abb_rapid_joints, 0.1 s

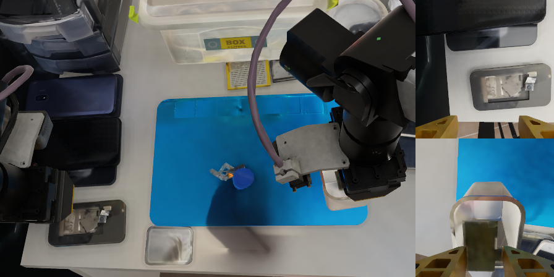R joints 44 103 77 -66 1 -57, 233 -89 95, -1 -2 -100, 98 19 -1, 26. L joints -2 61 42 -59 0 -2, 192 305 98, 20 1 -98, 0 -100 0, 45. Camera -1 -2 702, 41 15 -90, 6 -99 -13
T_ROB_R: MoveAbsJ [44.1,102.8,77.4,-65.8,0.9,-56.9], vmax, fine, tool0;
T_ROB_R: g_MoveTo 26.0;
T_ROB_L: MoveAbsJ [-2.2,61.5,41.6,-59.2,-0.3,-2.2], vmax, fine, tool0;
T_ROB_L: g_MoveTo 44.9;

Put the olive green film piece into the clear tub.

T_ROB_R: MoveAbsJ [44.1,103.1,75.4,-63.1,0.9,-57.1], vmax, fine, tool0;
T_ROB_R: g_MoveTo 22.2;
T_ROB_L: MoveAbsJ [-3.2,61.8,41.8,-59.0,-0.4,-3.3], vmax, fine, tool0;
T_ROB_L: g_MoveTo 45.2;
